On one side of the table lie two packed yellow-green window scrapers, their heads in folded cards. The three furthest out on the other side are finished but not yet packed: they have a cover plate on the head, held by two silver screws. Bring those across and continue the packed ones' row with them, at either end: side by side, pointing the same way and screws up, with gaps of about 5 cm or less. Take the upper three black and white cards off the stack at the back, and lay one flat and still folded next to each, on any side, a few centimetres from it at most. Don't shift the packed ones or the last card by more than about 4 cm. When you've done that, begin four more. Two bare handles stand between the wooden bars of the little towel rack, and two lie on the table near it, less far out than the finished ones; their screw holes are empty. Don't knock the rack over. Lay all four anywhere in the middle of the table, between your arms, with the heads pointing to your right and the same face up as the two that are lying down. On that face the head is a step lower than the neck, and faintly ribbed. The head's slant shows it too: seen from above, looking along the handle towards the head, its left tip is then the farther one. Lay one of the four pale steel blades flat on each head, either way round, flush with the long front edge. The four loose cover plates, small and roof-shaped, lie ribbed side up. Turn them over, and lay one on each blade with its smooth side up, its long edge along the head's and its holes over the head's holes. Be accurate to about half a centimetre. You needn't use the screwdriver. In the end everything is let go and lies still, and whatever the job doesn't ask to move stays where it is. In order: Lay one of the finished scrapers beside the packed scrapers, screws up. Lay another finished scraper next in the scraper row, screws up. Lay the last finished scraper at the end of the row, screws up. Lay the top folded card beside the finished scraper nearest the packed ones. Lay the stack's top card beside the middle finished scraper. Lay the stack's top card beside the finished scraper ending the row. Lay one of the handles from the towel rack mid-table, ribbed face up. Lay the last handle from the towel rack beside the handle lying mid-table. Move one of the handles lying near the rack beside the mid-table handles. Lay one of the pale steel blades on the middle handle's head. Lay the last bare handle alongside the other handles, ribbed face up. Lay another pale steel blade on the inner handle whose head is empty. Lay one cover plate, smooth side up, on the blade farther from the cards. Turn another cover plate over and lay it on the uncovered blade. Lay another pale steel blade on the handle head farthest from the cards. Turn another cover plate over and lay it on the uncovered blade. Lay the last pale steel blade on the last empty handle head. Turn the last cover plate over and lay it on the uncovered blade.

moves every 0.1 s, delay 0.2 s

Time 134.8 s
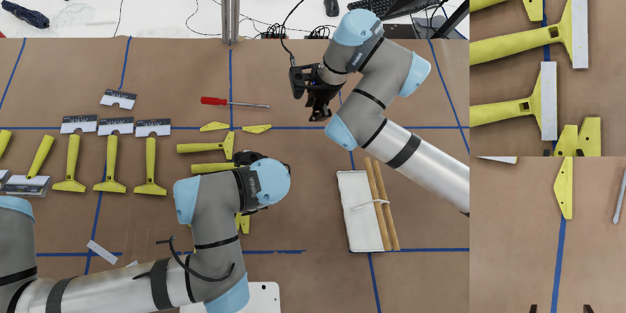C569 R561673356500600499489501599048 L505684289487599506598514489026

R434527500 L490521540
R443523500 L493521527
R460516500 L495517516
R475510500 L496514510
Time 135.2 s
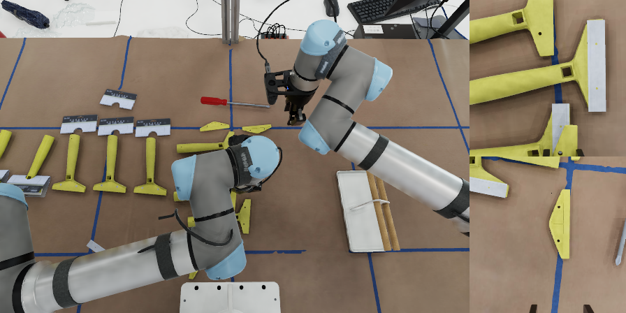C569 R545680356500600499489501599048 L502688301487599506598514489026

R486505500 L498509506
R493502500 L498506504
R496501500 L498503503
L498502503
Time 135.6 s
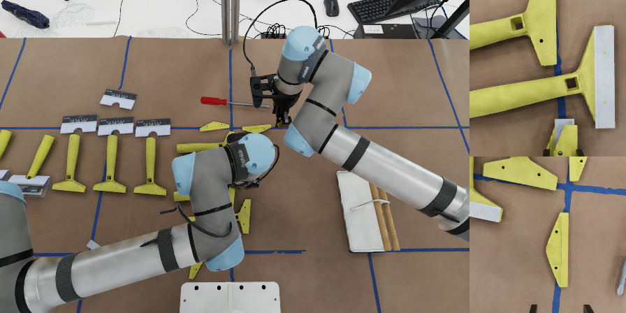C569 R538683356500600499489501599048 L501692303487599506598514489026

L498501502500500500514
L498501503500500500508
L498500502500500500508
L498500502500500500508
